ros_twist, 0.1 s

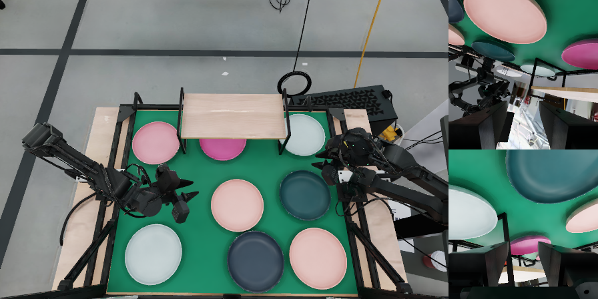R 74 -300 144, 23 65 -73, -86 48 16, 37. L -50 129 209, 33 -80 -50, 84 49 -23, 37. Camera -276 28 1013, 41 0 -91, 1 -100 0

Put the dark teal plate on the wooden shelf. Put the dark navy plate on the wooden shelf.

right_twist: {linear: {x: 0.009, y: -0.069, z: -0.122}, angular: {x: -0.88, y: 0.95, z: 0.22}}
right_gripper: {position: 0.036}
left_twist: {linear: {x: -0.183, y: -0.151, z: -0.141}, angular: {x: 0.78, y: 0.94, z: 0.32}}
left_gripper: {position: 0.036}
